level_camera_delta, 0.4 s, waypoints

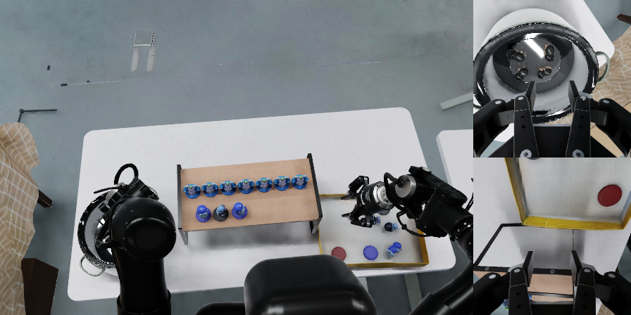R 285 1106 380, -38 92 13, -5 13 -99, 47. L -333 1078 297, -29 96 -1, -63 -19 -75, 44. Camera 1278, -2 90 44, 100 2 0

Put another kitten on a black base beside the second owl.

R625604504500487469500 L500500500500500500501
